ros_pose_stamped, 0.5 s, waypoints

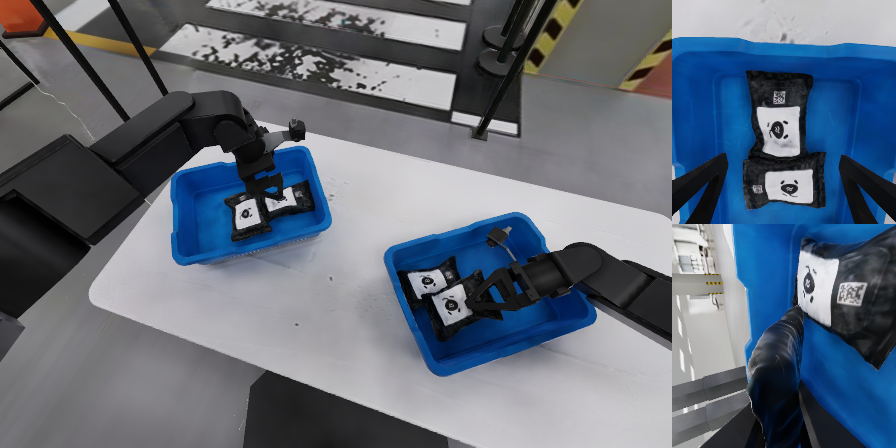R 355 -215 76, -23 85 -47, 16 -45 -88, 19. L 603 154 113, 6 -25 -97, -95 -30 2, 88. Base. Camera 217 24 600, 50 0 -87, 0 -100 0
right_pose: {position: {x: 0.3555, y: -0.2149, z: 0.0757}, orientation: {x: -0.849, y: -0.129, z: 0.059, w: 0.509}}
right_gripper: {position: 0.0189}
left_pose: {position: {x: 0.6028, y: 0.1536, z: 0.1132}, orientation: {x: 0.800, y: -0.586, z: 0.099, w: 0.083}}
left_gripper: {position: 0.0876}
base: {forward: 0.0000, left: 0.0000, turn_left: 0.000}

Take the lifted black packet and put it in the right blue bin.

right_pose: {position: {x: 0.3486, y: -0.2161, z: 0.0661}, orientation: {x: -0.852, y: -0.126, z: 0.068, w: 0.504}}
right_gripper: {position: 0.0121}
left_pose: {position: {x: 0.6050, y: 0.1558, z: 0.1136}, orientation: {x: 0.801, y: -0.586, z: 0.097, w: 0.081}}
left_gripper: {position: 0.0894}
